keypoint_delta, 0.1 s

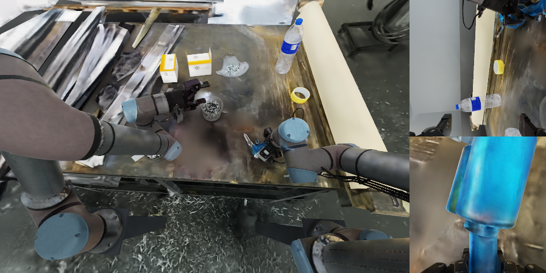R 291 732 305, 9 97 24, 27 21 -94, 36. L 0 520 453, 89 17 42, -17 98 -4, 88. Camera 760, -2 90 44, 100 2 0

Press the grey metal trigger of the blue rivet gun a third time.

R500502500510506467491491534 L500500500500500500500500500
